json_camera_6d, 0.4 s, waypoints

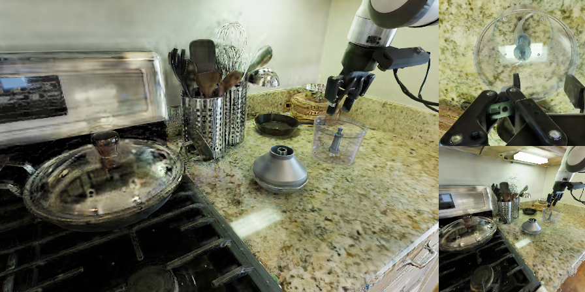R 315 -96 628, -7 79 60, -90 21 -39, 54. Camera 345, 1 -89 -46
{"arm": {"position": [0.315, -0.096, 0.628], "rotation": [0.437, 0.568, -0.697, -0.896, 0.215, -0.388], "gripper": 0.054}}

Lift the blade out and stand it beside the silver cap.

{"arm": {"position": [0.331, -0.102, 0.635], "rotation": [0.449, 0.555, -0.701, -0.890, 0.202, -0.409], "gripper": 0.048}}
